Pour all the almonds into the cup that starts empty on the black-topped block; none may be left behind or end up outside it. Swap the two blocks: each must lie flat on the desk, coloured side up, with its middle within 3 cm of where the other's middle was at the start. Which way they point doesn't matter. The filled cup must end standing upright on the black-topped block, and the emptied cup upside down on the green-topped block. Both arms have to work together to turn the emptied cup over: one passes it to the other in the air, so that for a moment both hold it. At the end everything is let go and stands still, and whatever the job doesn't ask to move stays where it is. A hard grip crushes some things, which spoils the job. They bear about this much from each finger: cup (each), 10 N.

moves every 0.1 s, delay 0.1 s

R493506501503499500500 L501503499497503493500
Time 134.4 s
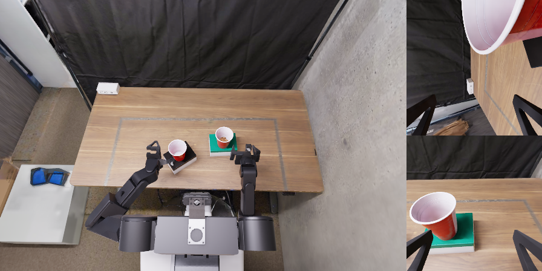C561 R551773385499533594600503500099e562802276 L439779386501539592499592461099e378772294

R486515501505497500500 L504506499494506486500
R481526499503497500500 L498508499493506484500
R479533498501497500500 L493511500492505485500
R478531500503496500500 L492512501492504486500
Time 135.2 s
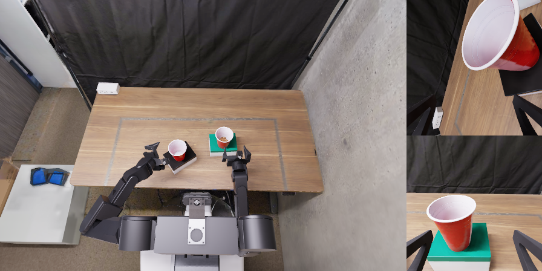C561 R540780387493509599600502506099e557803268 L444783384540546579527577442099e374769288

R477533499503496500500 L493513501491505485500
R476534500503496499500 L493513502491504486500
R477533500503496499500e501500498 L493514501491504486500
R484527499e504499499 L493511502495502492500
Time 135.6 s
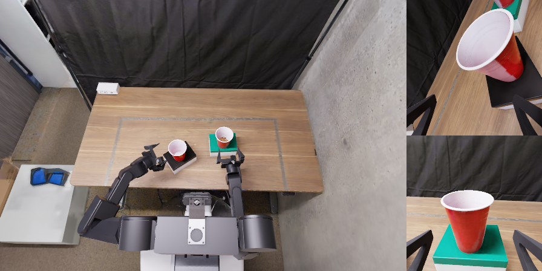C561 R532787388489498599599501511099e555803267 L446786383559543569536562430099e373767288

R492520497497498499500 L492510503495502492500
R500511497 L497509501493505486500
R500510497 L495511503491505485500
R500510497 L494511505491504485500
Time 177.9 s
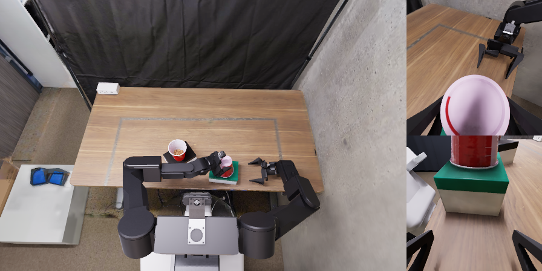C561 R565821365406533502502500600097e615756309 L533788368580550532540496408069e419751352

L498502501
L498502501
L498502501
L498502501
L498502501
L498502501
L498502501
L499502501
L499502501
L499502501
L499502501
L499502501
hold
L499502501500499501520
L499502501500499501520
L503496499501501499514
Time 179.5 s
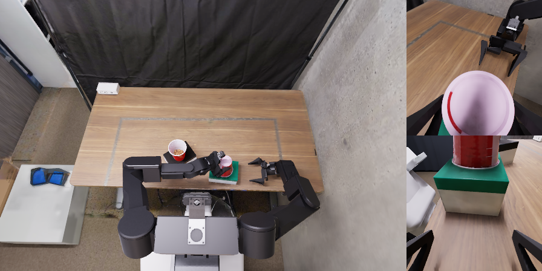C561 R565821365406533502502500600097e615756309 L531791369578553533541496409080e418752352

L509486496502502497500
L508486497502502497500
L507489497
L506491498
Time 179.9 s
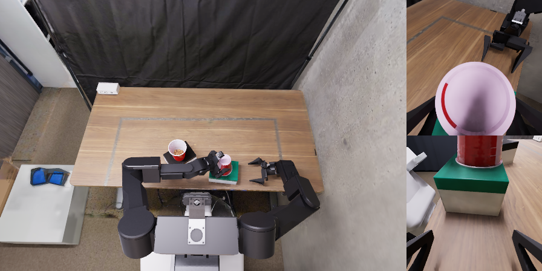C561 R565821365406533502502500600097e615756309 L530792369577554533542496409087e417752351

L493482494
L481475490
L479477491
L472486493
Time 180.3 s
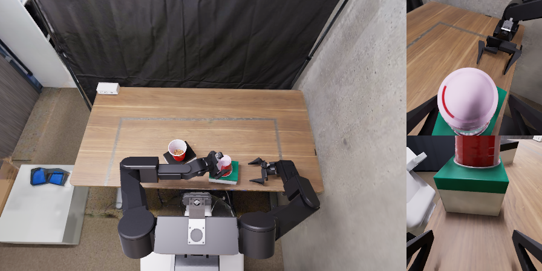C561 R565821365406533502502500600097e615756309 L528786366579552533540496408087e414750351

L469490489500499499500
L464489488
L462498489501498499500
L464505488501498498500e464506473
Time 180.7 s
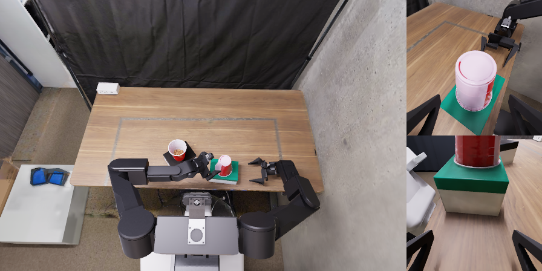C561 R565821365406533502502500600097e615756309 L516782364579551535542497409087e402747346

L462513484499498499500e463508469
L472513488498498499500
L473508490500498499500
L470509489
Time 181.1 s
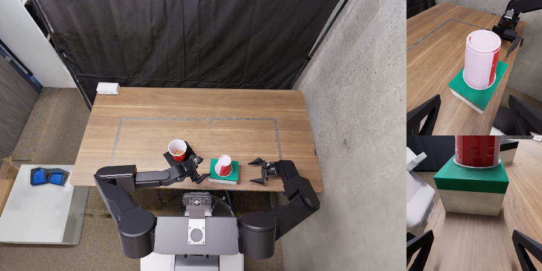C561 R565821365406533502502500600097e615756309 L504784361579548538544498410087e390748337

L461515484499498499500
L469514492499497500500
L473516489498498501500
L472515488499499499500
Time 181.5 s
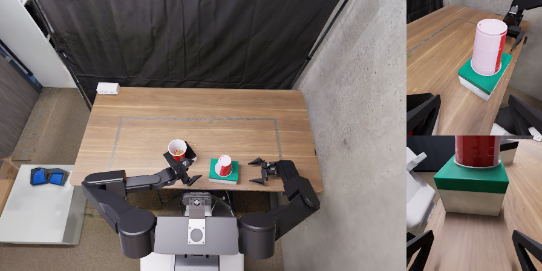C561 R565821365406533502502500600097e615756309 L493786359579545541546499411087e380745329

L460521489499498500500
L467520493498497502500e479496474
L471520497498498501500e484498477
L470519500500498499500
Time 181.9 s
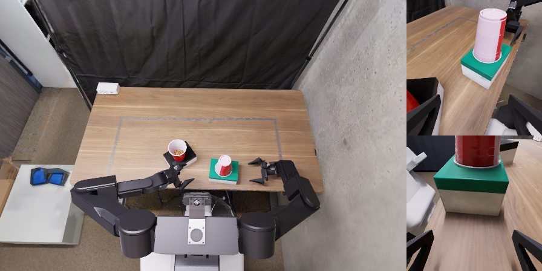C561 R565821365406533502502500600097e615756309 L483790355581543541546498411087e373742321

L455525508500494501500
L462523508499495503500
L468523507499496502500
L468523508500497500500
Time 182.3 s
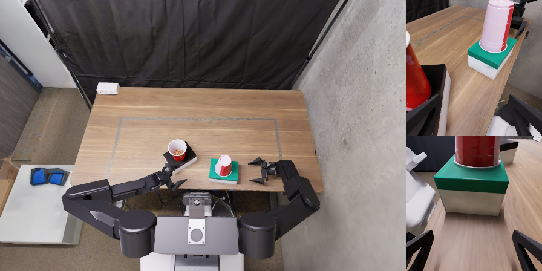C561 R565821365406533502502500600097e615756309 L473794357581540543548499412087e368740315

L459530509499496501500
L463527509499495503500
L465526510499495503500
L468525509499497501500
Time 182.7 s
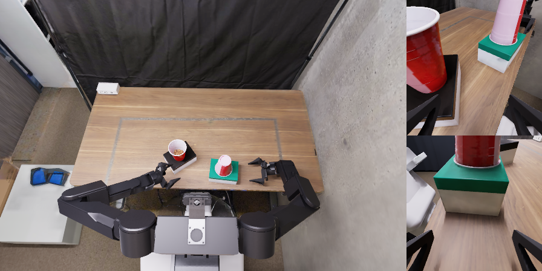C561 R565821365406533502502500600097e615756309 L463800360581537546550499413087e366738312

L460531512499496502500
L465527510499496503500
L465528508498496503500
L466527507499497501500
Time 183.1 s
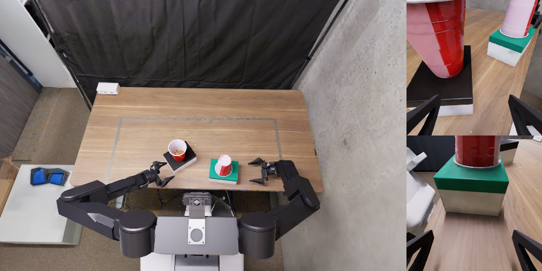C561 R565821365406533502502500600097e615756309 L454805365581534548551499414087e365738311

L462531508499496502500e499506493
L466529506498496503500e499507494
L477524509499496502500
L486518511
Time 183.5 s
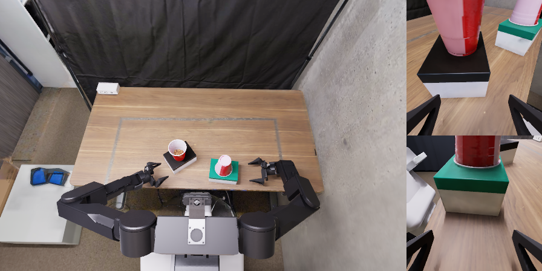C561 R565821365406533502502500600097e615756309 L444813368580534550554499416087e365740310

L492518509
L493516506
L491515506499498501500
L492514505
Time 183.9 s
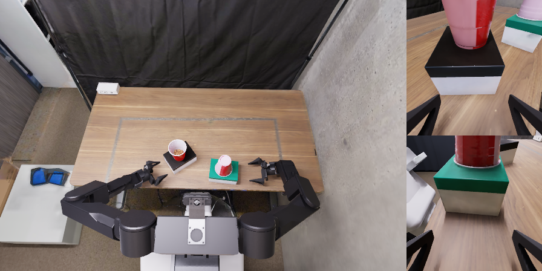C561 R565821365406533502502500600097e615756309 L443817371579534551554500416087e367742312

L493513503
L493513503
L493513503
L493512501
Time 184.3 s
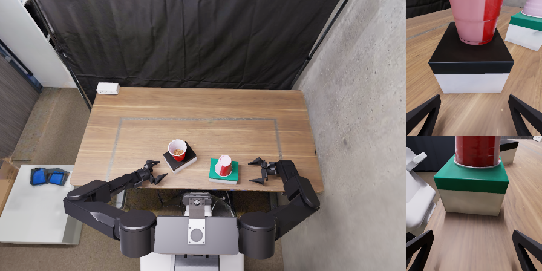C561 R565821365406533502502500600097e615756309 L442819373579533552555499416087e368744313

L495508499
L495506498
L495506498
L495506498
L495506498
L496505498
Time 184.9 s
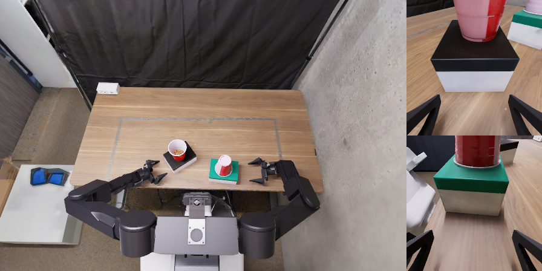C561 R565821365406533502502500600097e615756309 L441820374579534552555500417087e369744314

L498504498
L498503498
L499502499
hold
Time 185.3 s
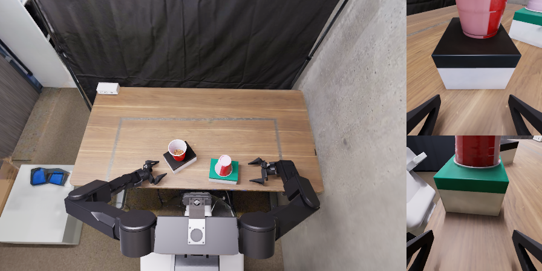C561 R565821365406533502502500600097e615756309 L441821374578534552556500417087e369745314

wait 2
L508501504
L517501509
L523499513
L523496515
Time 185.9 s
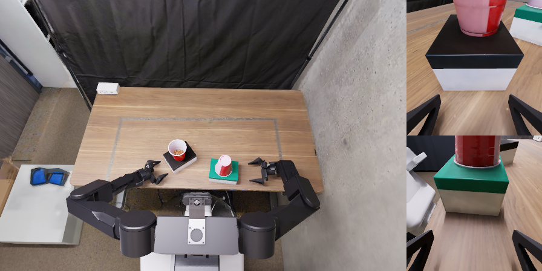C561 R565821365406533502502500600097e615756309 L444823374578536551555499416087e370746315

L515495518502501498500
L511493521502503499500
L513492526502505500500
L517491529503506499500
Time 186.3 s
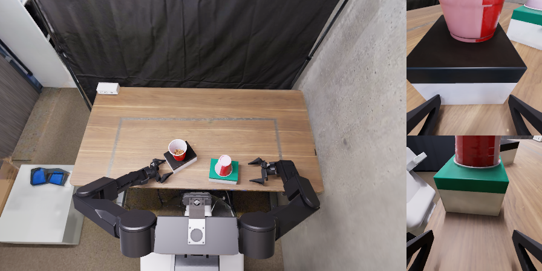C561 R565821365406533502502500600097e615756309 L450824378581535548552498414087e375749319

L525493531503508500500
L530494531502510500500
L521493525502506500500
L521493525502505500500
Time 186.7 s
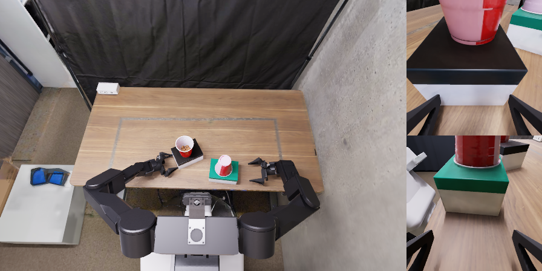C561 R565821365406533502502500600097e615756309 L460824386586534538541498409087e382751328

L525494523501507500500
L521495524502505501500
L529492523503506499500e525505520
L530493521502507500500e527504520
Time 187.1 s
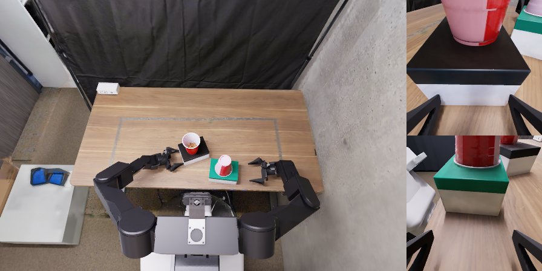C561 R565821365406533502502500600097e615756309 L468824391589535530533498406087e391752336

L523492525502502499500
L529489522502503498500
L530490522502504499500
L525491521503504500500
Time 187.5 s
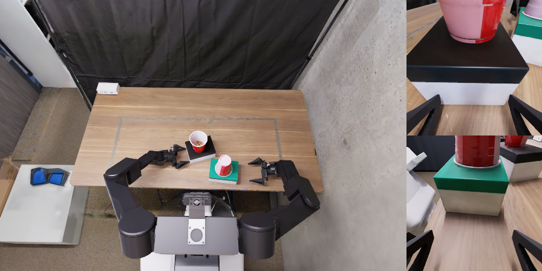C561 R565821365406533502502500600097e615756309 L477825395591535524527497404087e400754341

L530490519502504500500
L531492517501504500500
L526492516
L531492515502502500500
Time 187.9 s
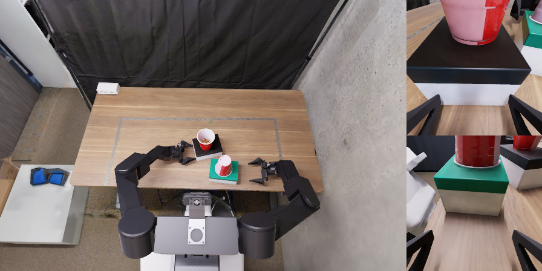C561 R565821365406533502502500600097e615756309 L488824400592534520522497402087e411755347

L529493514502502500500
L526492515
L526492512502502500500
L521492511
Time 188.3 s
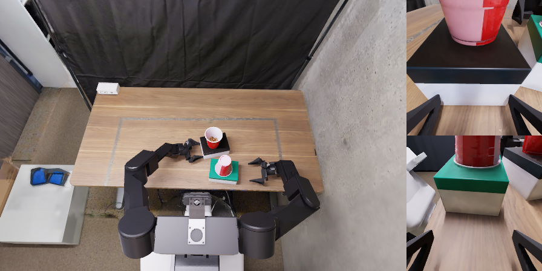C561 R565821365406533502502500600097e615756309 L498824403592534518520498402087e420755350

L518493511
L516492509
L513491508502501500500
L511491508
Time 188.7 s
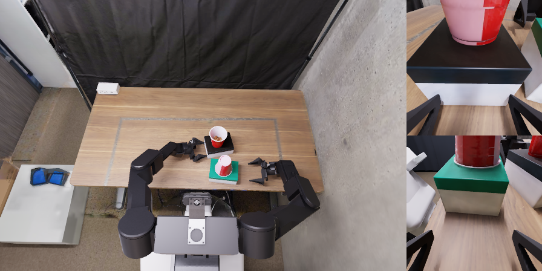C561 R565821365406533502502500600097e615756309 L504824404592534517519498402087e426756352

L511491508
L512491507
L512492506
L512491506
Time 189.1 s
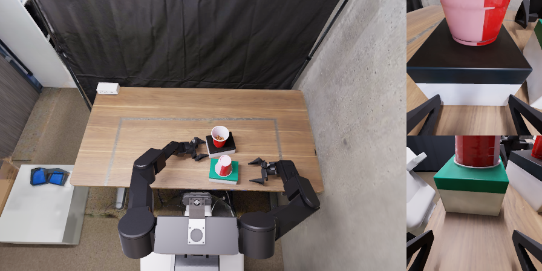C561 R565821365406533502502500600097e615756309 L507824405592534517519498402087e429756352

L510491506
L507491506
L504491506
L504491506
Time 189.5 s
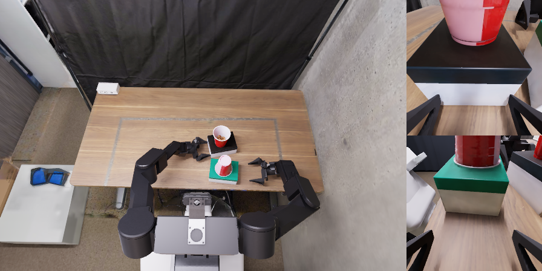C561 R565821365406533502502500600097e615756309 L509824405592534517519498402087e431756353

L504491506
L504491506
L503492505
L502494503
L501497501
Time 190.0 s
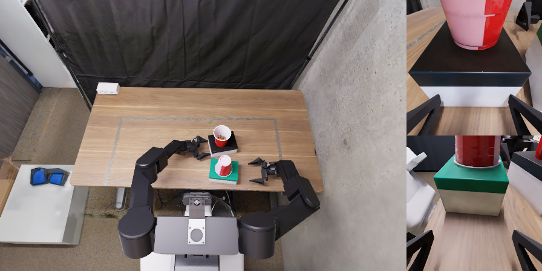C561 R565821365406533502502500600097e615756309 L509823406592534517519499402088e432755353

hold
hold
R491501498500502500495 L486496496
R481502497500505500495 L472493493
R479498495501504503495 L469493493
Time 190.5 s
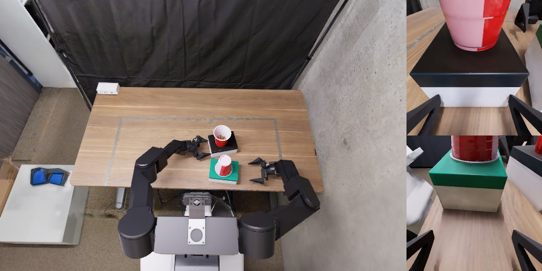C561 R565822367407536505505499600095e615757308 L508822405592534516518500402088e429754353

R478503490500502502500 L465493495
R474501493500503502500 L470489492
R469499493500503504500 L471485489499499498500
R473501492499502504500 L463485491499495499500
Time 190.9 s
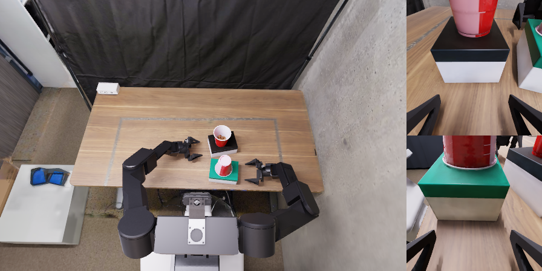C561 R558822366408536512512499599092e615761303 L495820403592535517518500402088e416752350

R478500495 L462484491500494499500
R481499497 L466484486500495498500
R482499497500500502500 L470486484499494498500e459501472
R481500495500501502500 L470488482498494498500e460502470
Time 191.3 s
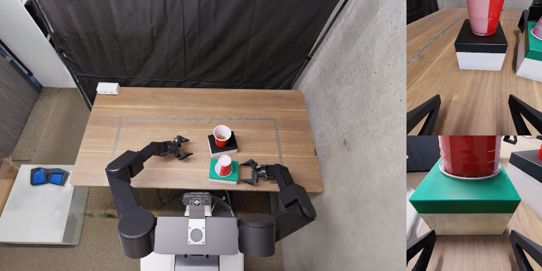C561 R552822366407536513514499599092e613765300 L480813403590536526527502404088e400748344

R481500494 L468489482498493498500
R480500495500501502500 L466489484499493499500
R477499496500502502500 L466486484499494499500
R474499495500502503500 L467489483498494499500
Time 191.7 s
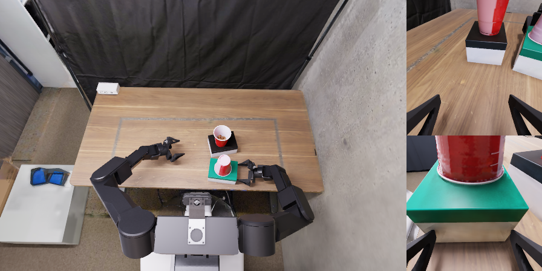C561 R548822366408536516517499599092e611768298 L467807400587536534536501407088e386746335

R469500494500502503500 L467488484498493499500
R467499495499503503500 L467489484498493499500
R464498495500503503500 L467488484499494499500
R463498496500504503500 L466489485499493500500
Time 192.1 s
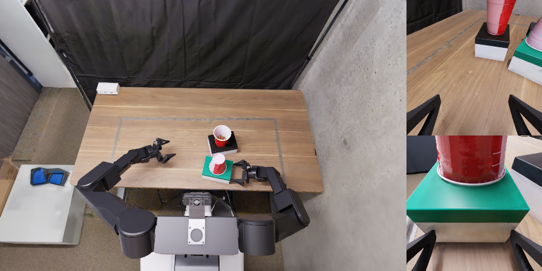C561 R539823367409537521523499597092e608773296 L454802396583536542545500411088e376742326

R462498496500504503500 L465489485499493500500e477491469
R462498496500503503500 L466489484498493500500e479491469
R461497496500503504500 L466489485498493499500
R462497498500504503500 L467487485499493500500
